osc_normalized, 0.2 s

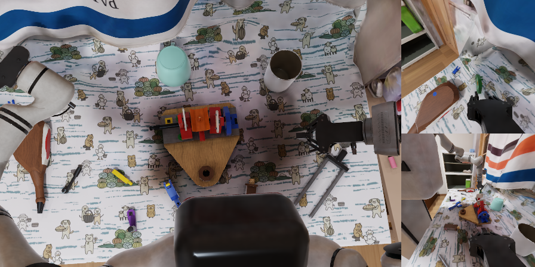R 256 -211 147, 10 83 -55, 100 -8 5, 0. L 417 381 63, 24 29 -92, 77 -64 0, 26. Camera 109 28 964, 20 -1 -98, -7 -100 0

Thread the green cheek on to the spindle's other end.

[0.000, 0.001, -0.002, 0.000, 0.000, 0.000, 1.00, 0.014, 0.015, -0.051, 0.000, 0.000, 0.000, 0.18]
